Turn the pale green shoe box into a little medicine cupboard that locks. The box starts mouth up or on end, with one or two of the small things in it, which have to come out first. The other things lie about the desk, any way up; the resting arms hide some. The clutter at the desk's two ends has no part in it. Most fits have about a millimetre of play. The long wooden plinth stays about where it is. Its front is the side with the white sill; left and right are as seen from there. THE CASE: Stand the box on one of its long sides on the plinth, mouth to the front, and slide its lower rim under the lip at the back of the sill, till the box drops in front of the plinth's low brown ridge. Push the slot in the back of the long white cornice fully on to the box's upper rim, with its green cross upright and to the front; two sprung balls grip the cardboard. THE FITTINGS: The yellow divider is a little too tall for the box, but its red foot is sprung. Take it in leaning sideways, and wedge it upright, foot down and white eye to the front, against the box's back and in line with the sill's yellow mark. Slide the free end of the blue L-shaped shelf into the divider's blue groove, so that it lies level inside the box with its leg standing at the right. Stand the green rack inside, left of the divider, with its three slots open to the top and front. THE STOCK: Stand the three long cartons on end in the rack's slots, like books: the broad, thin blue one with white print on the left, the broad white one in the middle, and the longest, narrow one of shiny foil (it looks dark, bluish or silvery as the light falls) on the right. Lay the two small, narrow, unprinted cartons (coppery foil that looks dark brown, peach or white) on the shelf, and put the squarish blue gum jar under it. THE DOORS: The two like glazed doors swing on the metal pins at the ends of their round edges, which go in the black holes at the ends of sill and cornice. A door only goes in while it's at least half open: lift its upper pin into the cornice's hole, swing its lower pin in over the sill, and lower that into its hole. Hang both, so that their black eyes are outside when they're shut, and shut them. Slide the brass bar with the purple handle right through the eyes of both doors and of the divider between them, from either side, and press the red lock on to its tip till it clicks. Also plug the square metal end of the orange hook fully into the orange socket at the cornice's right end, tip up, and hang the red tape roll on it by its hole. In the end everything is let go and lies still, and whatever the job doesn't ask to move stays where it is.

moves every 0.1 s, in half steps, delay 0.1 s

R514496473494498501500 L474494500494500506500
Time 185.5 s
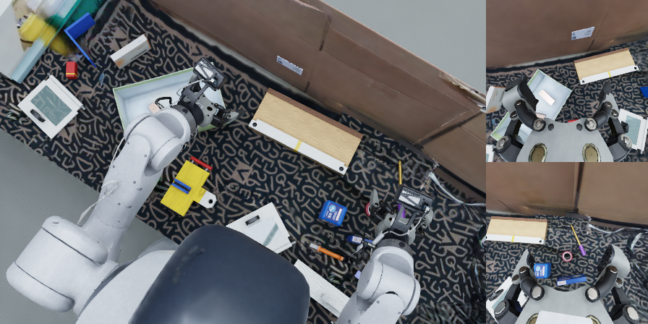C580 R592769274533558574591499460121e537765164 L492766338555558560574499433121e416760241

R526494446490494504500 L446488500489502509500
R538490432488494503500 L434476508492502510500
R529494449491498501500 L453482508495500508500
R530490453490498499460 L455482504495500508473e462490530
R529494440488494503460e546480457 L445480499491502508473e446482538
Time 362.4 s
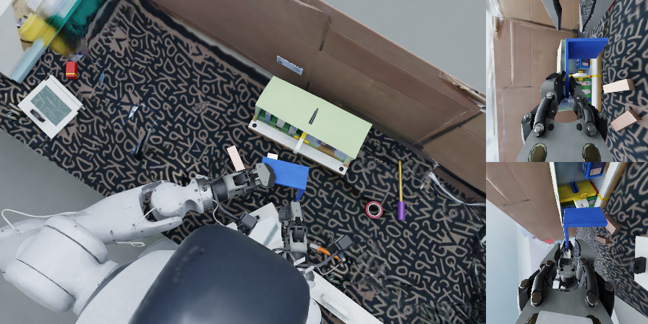C580 R531773272502521598487597479024e502748137 L522774288595517525489597477006e387748247

L511502491501506502494
L511502491502506503494
L512504493502506503494e504500521
L508500495e501498521
hold
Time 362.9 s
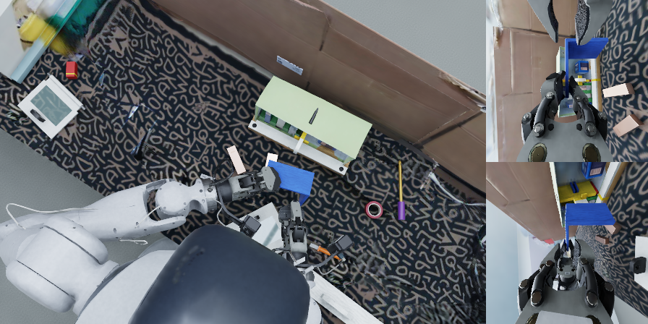C580 R531773272502521598487597479024e502748137 L524775286596518522486597479006e388749249

hold
hold
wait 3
R502502518
R503504531
R503502536
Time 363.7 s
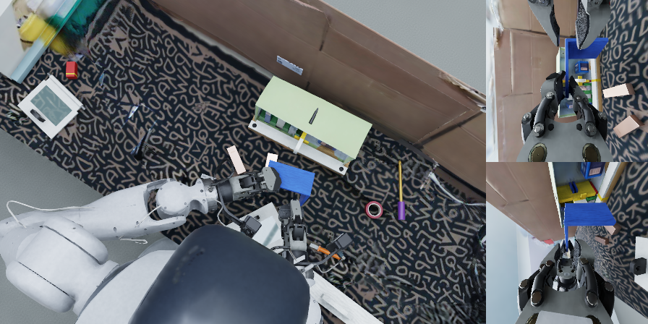C580 R531774275502522598487597479024e502749139 L524775286596518522486597479006e388749250

R502500522
R502500518502498499500
R502502518
R502502518
R501500516
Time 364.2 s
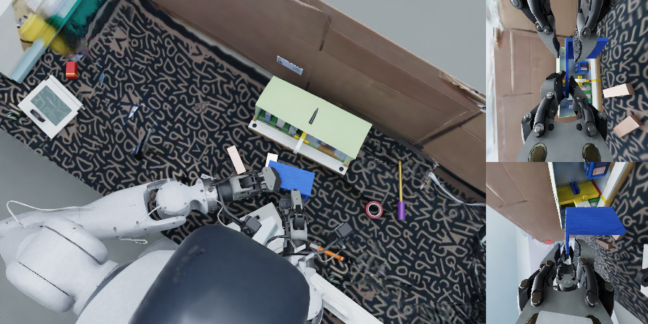C580 R531775280501521598488597479024e503752144 L524775286596518522486597479006e388749250

R499500510
R499500510
R501502513
R502502515
R501502509
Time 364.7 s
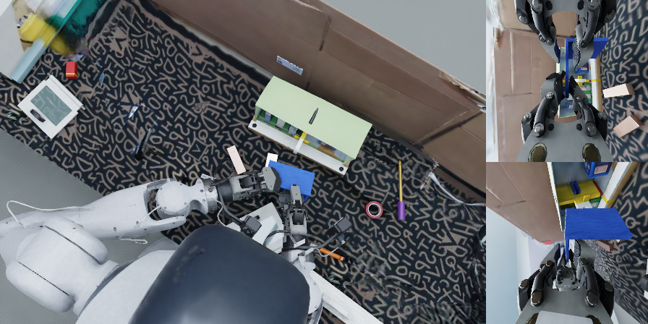C580 R531775282501521598488597479024e504754146 L524775286596518522486597479006e388749250

R500500504
R501498502498500501476
R501498502498500501476
R501496502502500499489
R501498502502500499495
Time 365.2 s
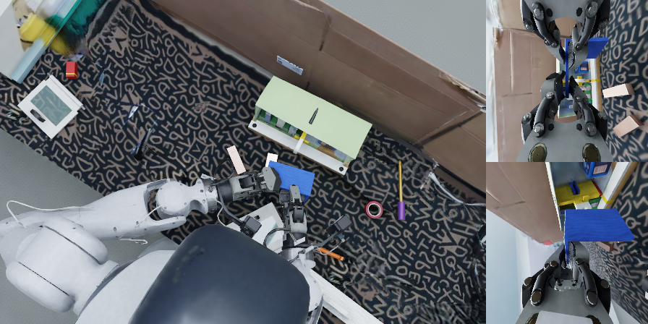C580 R531776283501522598487597479006e504754147 L524775286596518522486597479006e388749250

R501498502500500500495
R501498502500500500495
hold
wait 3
L500500500500500500516
L500500500500500500516
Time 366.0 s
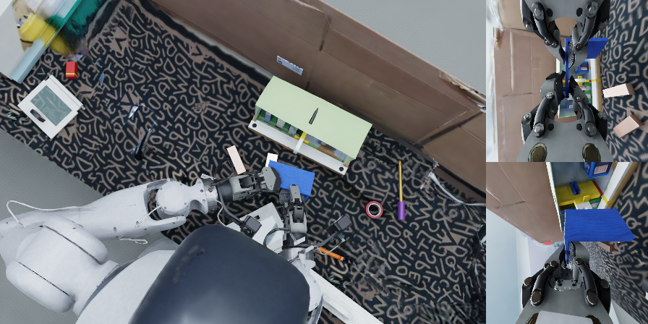C580 R531775283501521598487597479006e504754147 L524775286596518522486597479014e387748250

L481498495500500500512
L467494492
L462496493
L476498496
L481498495
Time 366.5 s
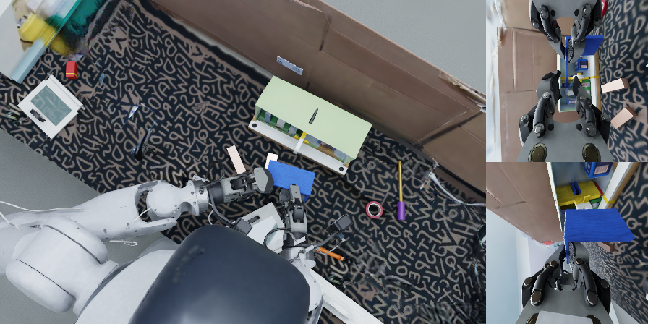C580 R531775283501521598487597479006e504754147 L518774284596518522486597479021e382744250

L481496495
L482498497
L485498498
L487498498
L487498498e486486508
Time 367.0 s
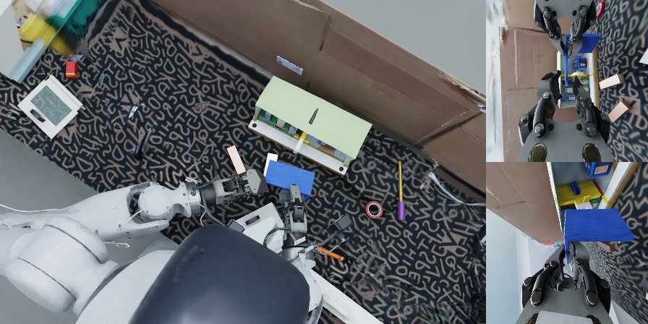C580 R531775283501521598487597479006e504754147 L514773283596518522486597479021e379741250

L485498498e486484508
L488498496
L493500497
hold
hold
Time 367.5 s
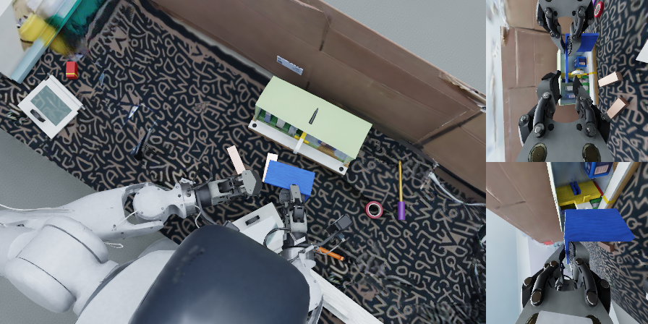C580 R531775283501521598487597479006e504755148 L512773283596518522486597479021e377739250

hold
R528504511508506495495 L486498516491490501500
R555506525514514489495 L474496530481482500500
R554512523511514491495 L476498526481486500500
R550518523514514492495 L476498526481486500500
R557530523514516489495 L472498531479482501500
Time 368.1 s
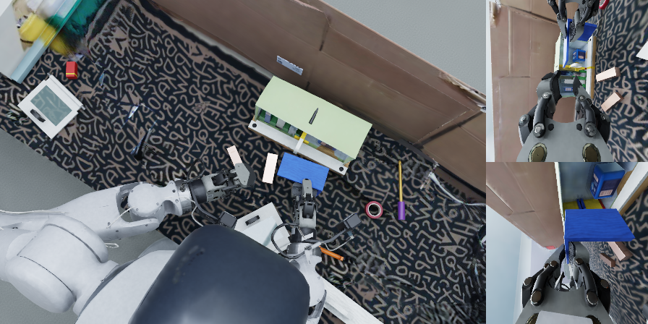C580 R542776288512510599493599491006e506757153 L507772289593521530490593464021e375737248

R549532522511514491495 L476498526484484501500
R534544517507510493495 L478496525484486501500
R527560514507508496495 L475498527481486500500
R526570512504506495495 L476496529482484497500
R517542508 L470498535477480500500
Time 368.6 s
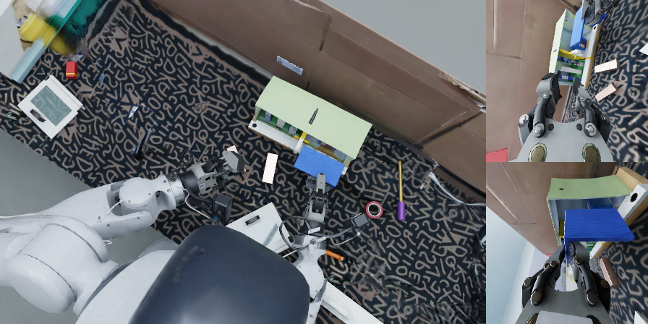C580 R551788292522500598500600500006e509761160 L501771296588527539497585448021e372735245

R507516503 L466494540471476499500e491488496
L464490544473476498500e489486497
L463494542474478500500
L463494542472476501500
L464492544471476499500
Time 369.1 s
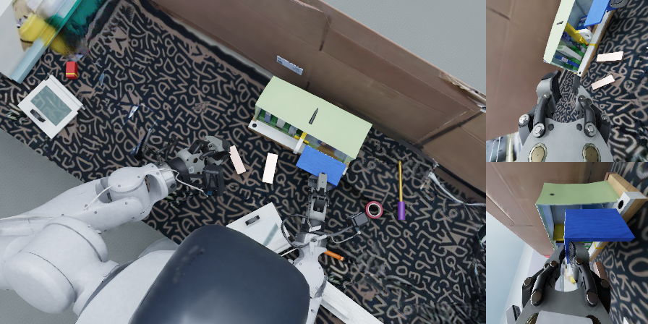C580 R552790292522500598500600500006e510762162 L490771308577540549512566426021e371733243

L464490544473476498500
L463492547473476498500
L465490545473476498500e504504507
L464488548476474499500e504506514
L466488547476476499500
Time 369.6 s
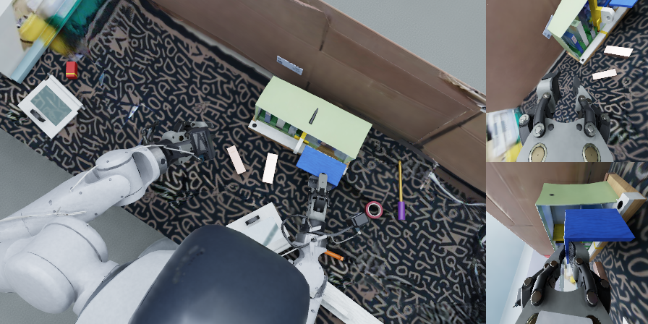C580 R552790292522500598500600500006e510762162 L481770319566554552531544416021e373735243

L465488545473476498500
L464490548473476498500
L462492549474476500500
L462492549474476500500e510508539
L464488548473474498500e509502544
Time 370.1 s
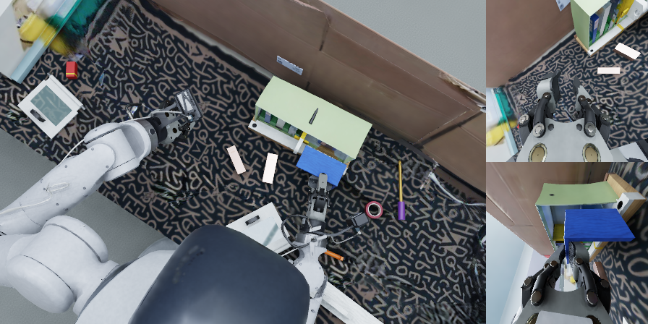C580 R552790292522500598500600500006e510762162 L472769329556566550548523415021e375738247

L478492533486486500500
L483492529490488499500
L478498525483486499500
L477492531486486500500
L487494520493492500500
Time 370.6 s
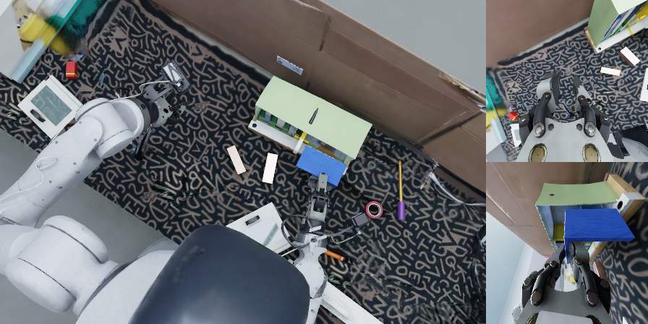C580 R552790292522500598500600500006e510762162 L466768336549574546560509420021e377738255

L492496517493492500500
L488498515490492499500
L489496516493494500500e497488521
L488498515493494500500e494486520
L491500512493494500500
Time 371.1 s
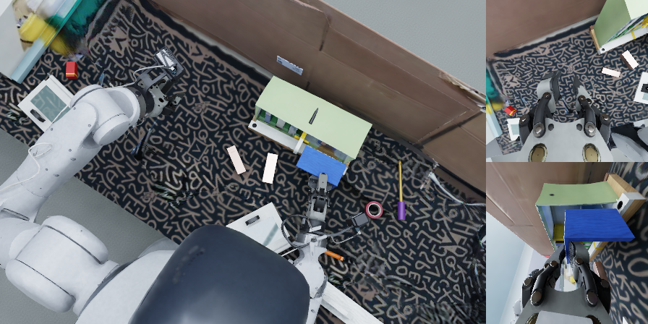C580 R552790292522500598500600500006e510762162 L463767339547577543565503424021e378737259

L491498512493492500500
L491498512493494500500
L494498509e491482515
L496498505e487482510
hold
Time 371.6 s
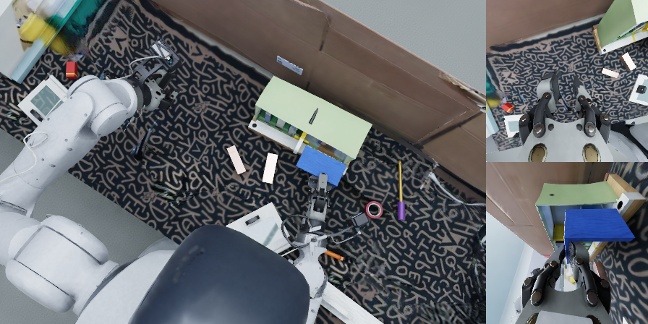C580 R552790292522500598500600500006e511762162 L461767341546579542567500426021e377736262

hold
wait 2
R511500521
R521500541
R525496552
R527496554
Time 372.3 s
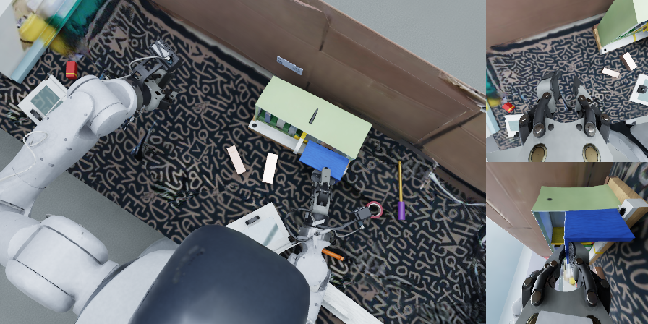C580 R556791300522501598500600499006e514763168 L461767341546579542567500426021e376735262

R527498554
R524498551
R513498532
R511496526
R512500528e525504522
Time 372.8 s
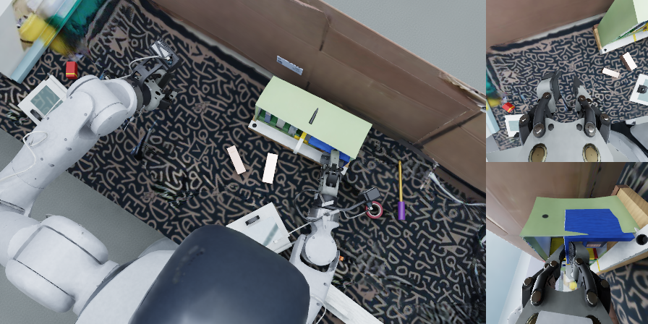C580 R561791308522501598500600499006e518765177 L461767341546579542567500426021e376735262

R512498528e525504522
R508500524
R504500514
R503498512
R503500512
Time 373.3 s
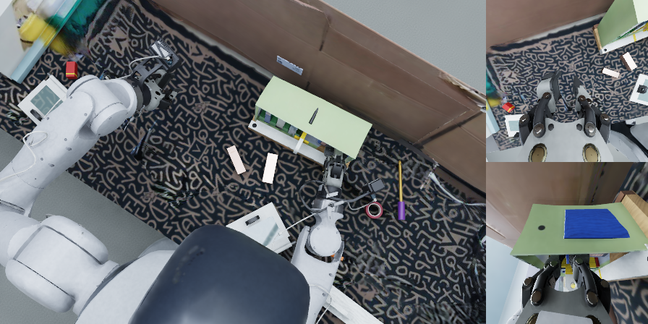C580 R563791313522500598500600500006e522765181 L461767341546579542567500426021e376735262

R502500511
R500506507
R499510503
R498510501
R498506501
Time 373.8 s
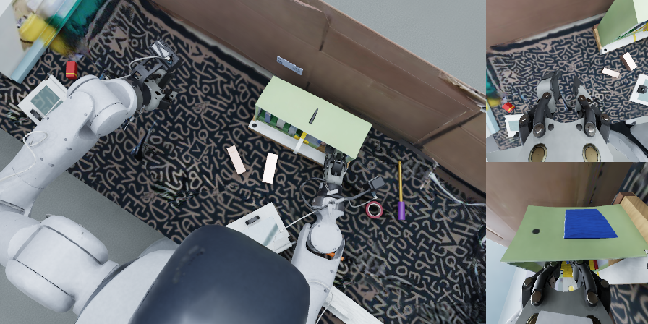C580 R564793314522500598500600499006e523765183 L461767341546579542567500426021e376735262

hold
hold
hold
R498500504501506502495
R494500506501508502495
R490500506500508500495
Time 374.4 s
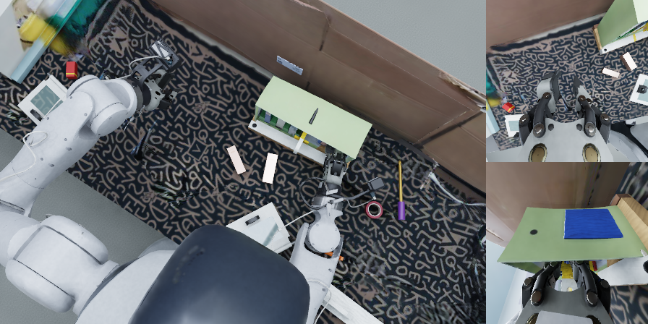C580 R564793315526500597500600500006e522765184 L461767341546579542567500426021e376735262

R492502505498508501495
R500500500500500500495
R500500500500500500495
hold
hold
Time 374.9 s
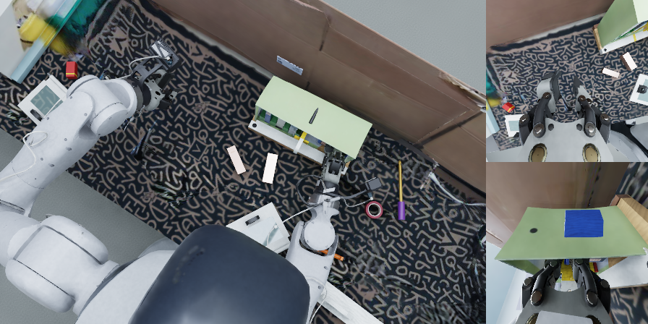C580 R564793315529500596500600500006e520765184 L461767341546579542567500426021e376735262

hold
R497500502
R493500504
R492500505500502500495
R500500500
hold
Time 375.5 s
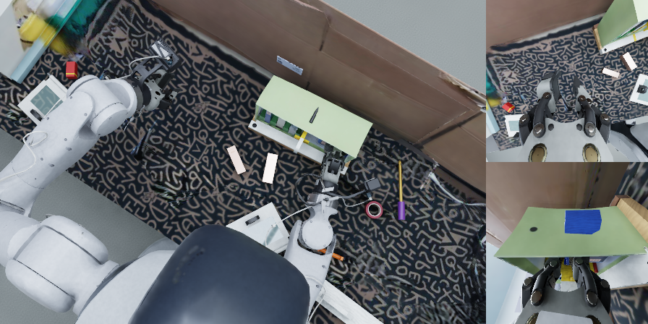C580 R564793315530500595500600500006e520765185 L461767341546579542567500426021e376735262

hold
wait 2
R498500504500504500495
R495500508500506500495
R494500509498508501495
R492500510498508501495
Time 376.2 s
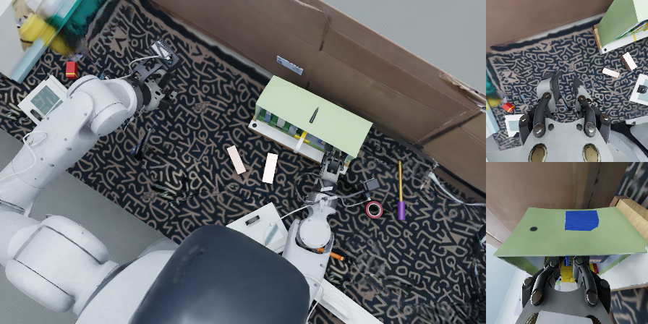C580 R564793315535501594501600499006e519765186 L461767341546579542567500426021e376735262

R491498508e505500504
R491498508e512502500
R494500506
hold
hold
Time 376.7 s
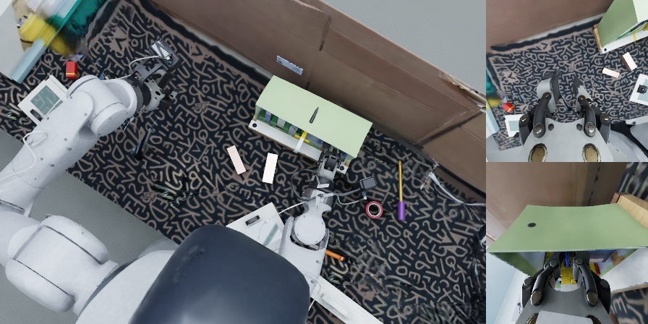C580 R563793316536501593500600499006e519764186 L461767341546579542567500426021e376735262

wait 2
R498500501
R497500502
R495500503
R493500504
R500500500
hold
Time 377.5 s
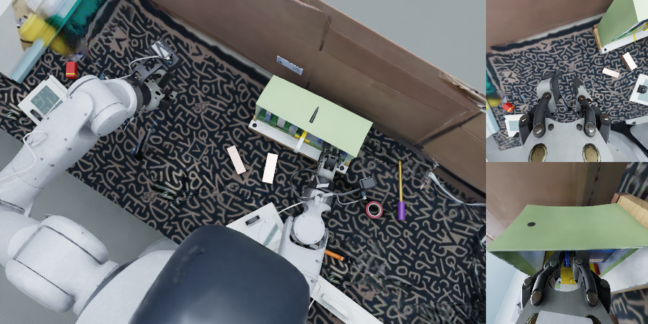C580 R563793317536501593500600499006e519764186 L461767341546579542567500426021e376735262

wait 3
R497500502
R495500503
R493500504
R492500505
R500500500
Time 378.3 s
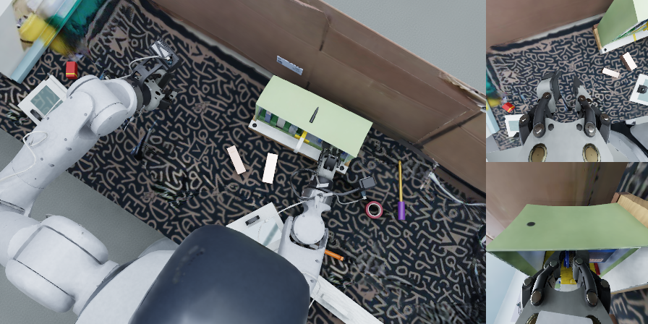C580 R563793317536501593500600499006e519764186 L461767341546579542567500426021e376735262

hold
hold
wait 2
R502500499
R504500495
R504500495
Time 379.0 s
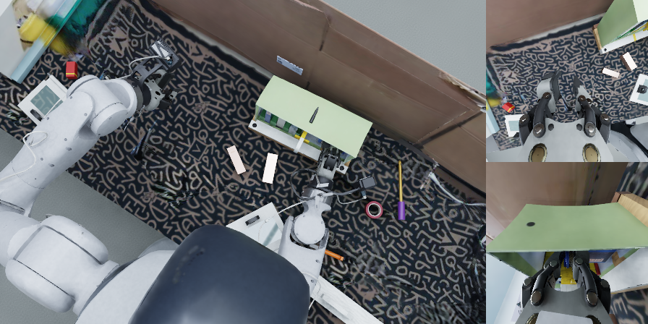C580 R563793317535501594500600499006e519764186 L461767341546579542567500426021e376735262

R503502498
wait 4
R497500499
R496500500
R493498500
R491498501
R489500502
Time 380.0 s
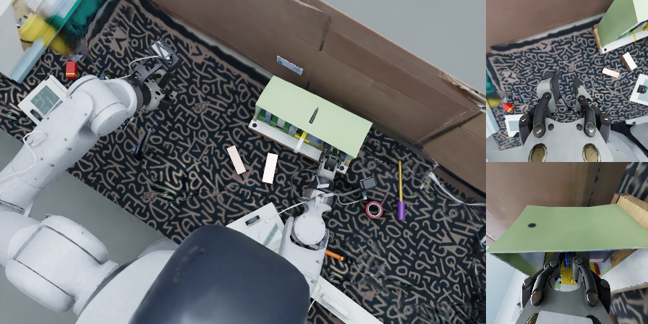C580 R563793316536501593500600499006e520765186 L461767341546579542567500426021e376735262

R490502504e514502496
R490502504e516502495
R490500504
R490500504
R490500504
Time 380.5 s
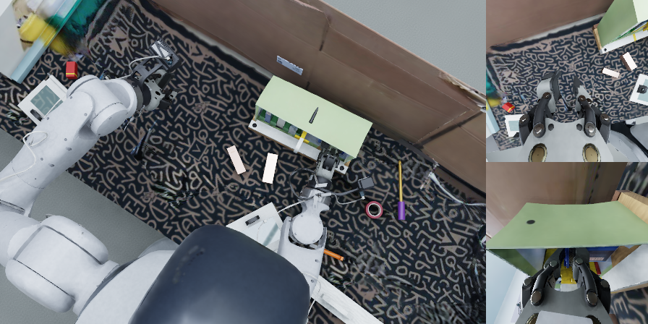C580 R562793317536501593500600499006e521765186 L461767341546579542567500426021e376735262

R490500504
R490500504
R492500503
R494500501
hold
hold
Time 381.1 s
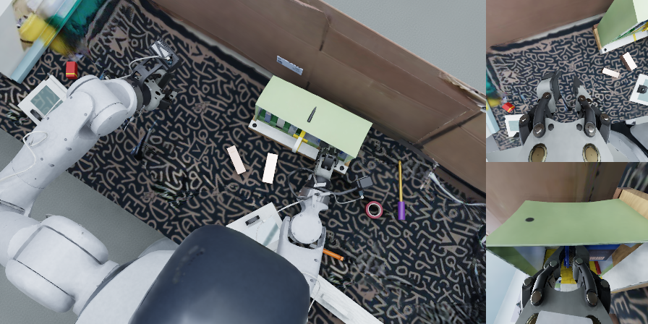C580 R561793317536501593500600499007e521765186 L461767341546579542567500426021e376735262

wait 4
R500500500500500500514
R500500500500500500509
R500500500500500500506
R503502498
R503502498
R503502498
R500502488
R497502476
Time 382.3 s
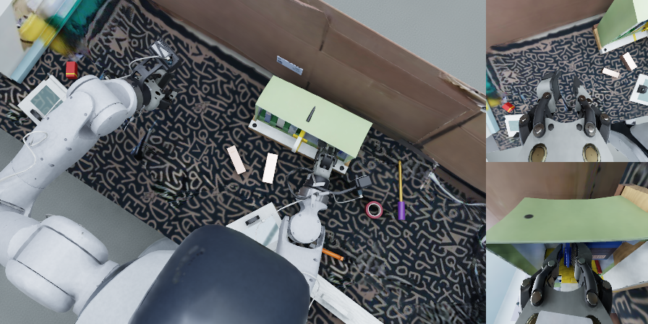C580 R560793317535501594500600499015e520765184 L461767341546579542567500426021e376735262

R491500463
R486500459
R488502470
R491502475
R493500478
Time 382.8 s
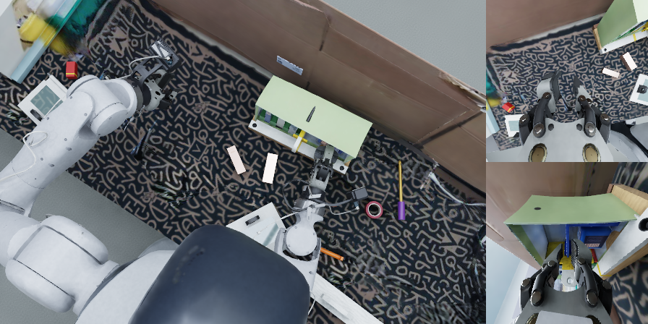C580 R557793309536501593500600499015e518765177 L461767341546579542567500426021e376735262

R495502480e504500476
R497500483e506500480
R498500485
R498500485
R498500485
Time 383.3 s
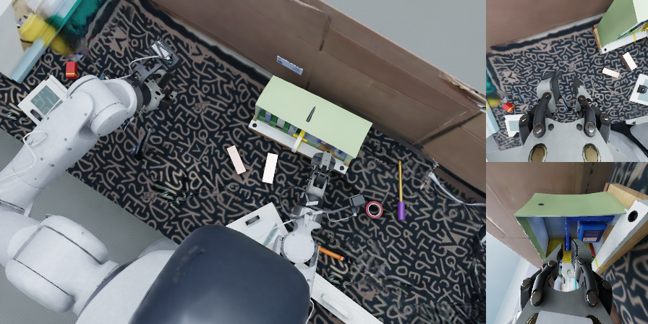C580 R556793305535501594500600499015e517765173 L461767341546579542567500426021e376735262

R498498485
R501498490
R501500494
hold
hold
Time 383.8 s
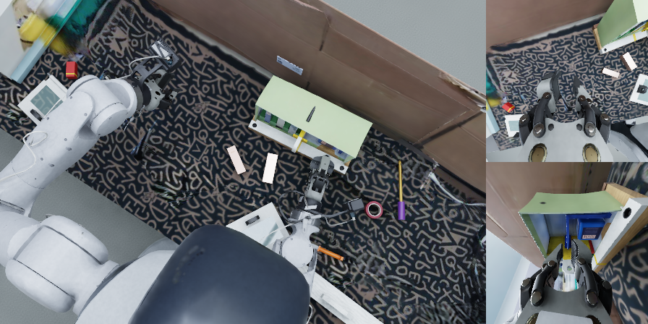C580 R555793303535502594502600497015e517765170 L461767341546579542567500426021e376735262

R504498500
R504498500
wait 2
R494496499489496490500
R485494498477492479500
R478486495475488475500
R475484494475488475500
R475482494475488475500
R474480493475488475500
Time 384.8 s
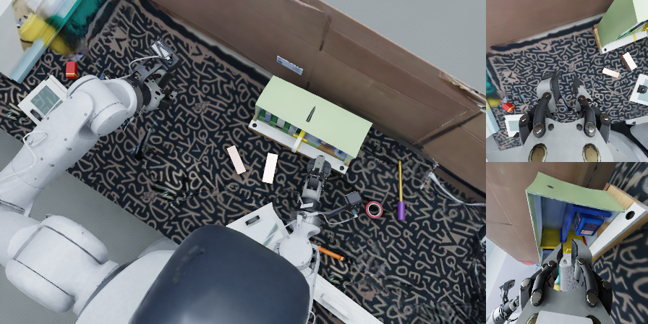C580 R550790302528518594525593474015e520764166 L461767341546579542567500426021e376735262

R473478491475488475505
R470478490475486475500
R471476492478486476506
R475474494477488474500
R476474496475488475505
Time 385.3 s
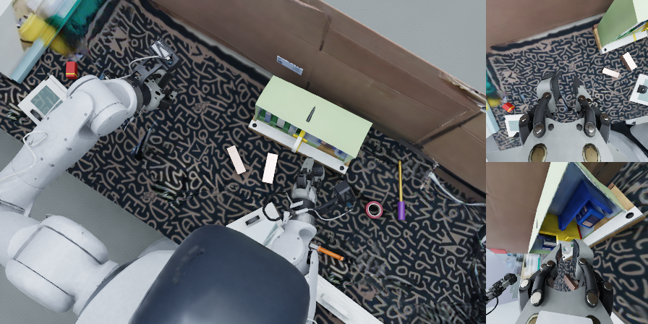C580 R544787299525534591546578458021e525765164 L461767341546579542567500426021e376735262

R475474497478486476500
R475476497477486474505
R477478498475486475500
R478478502477486474500
R480482503477488474500
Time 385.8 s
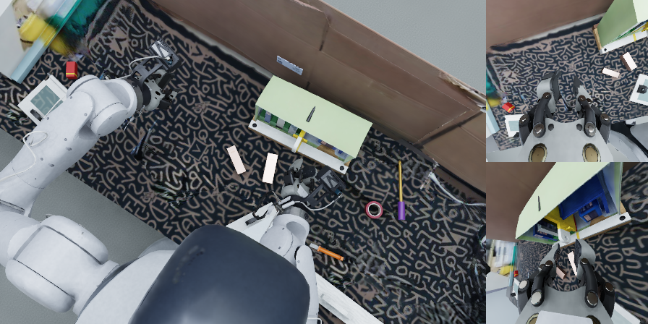C580 R538783297525552582568551447027e536765170 L461767341546579542567500426021e376735262

R479486508477486474500e541498555
R483486511477486474500e512500554
R484496512475488475500
R482500516476488477500
R488504522475488475500e501494563
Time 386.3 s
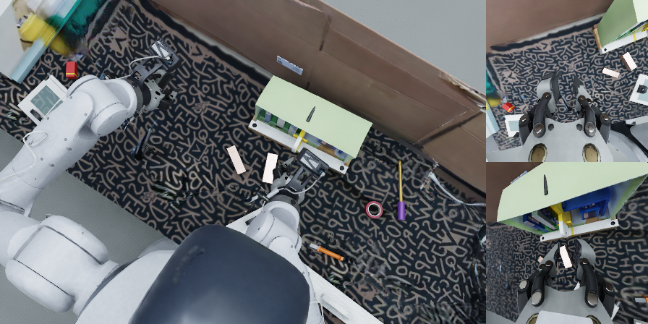C580 R534783299530564571583520447027e542765183 L461767341546579542567500426021e376735262

R491506524477490479500e491494557
R492502517487494487500
R495502515492494491500
R496508512490494492500e465502512
R498506513490496492500e451504509
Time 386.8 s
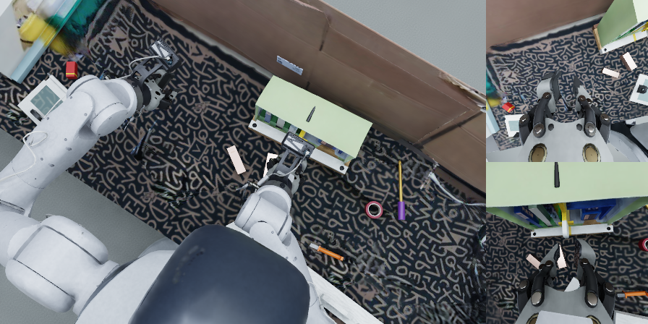C580 R534784303534567565587503451027e541764191 L461767341546579542567500426021e376735262

R491512508491498496500
R495512510491498494500
R499508510491496494500e463500509
R497502507e465502501
R493504500
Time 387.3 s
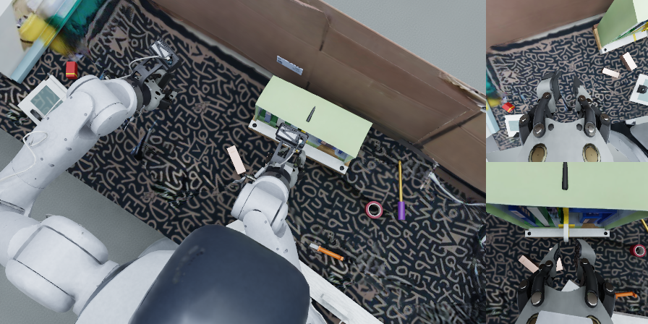C580 R533787304536570561589495454027e533764194 L461767341546579542567500426021e376735262

hold
hold
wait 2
R507514512
R514524522
R515522524e473498505
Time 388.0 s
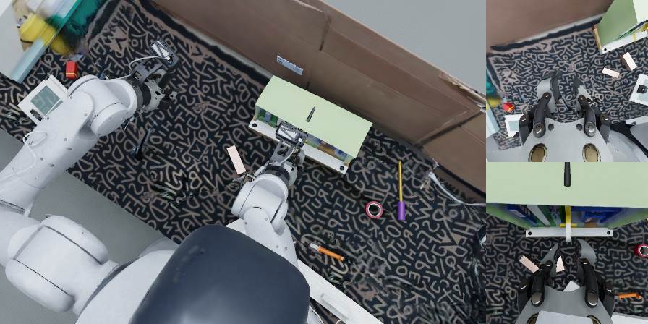C580 R534790306535571561588496454027e531764194 L461767341546579542567500426021e376735262

R511516521e467498504
R503520512
R504518510
R505512508
R505506508
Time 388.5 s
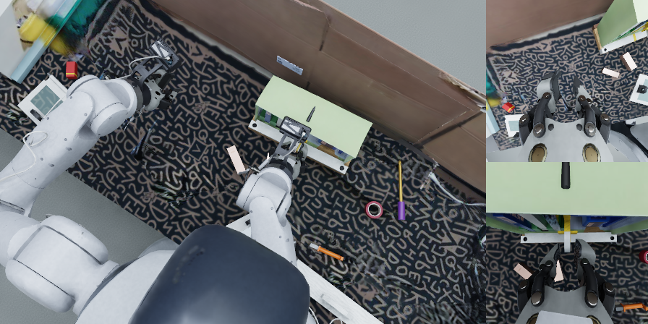C580 R536794310536571561588496453027e528763196 L461767341546579542567500426021e376735262

R505504508
R504506510e490498504
R505508511e490498504
R503508508
R501504502500500500473
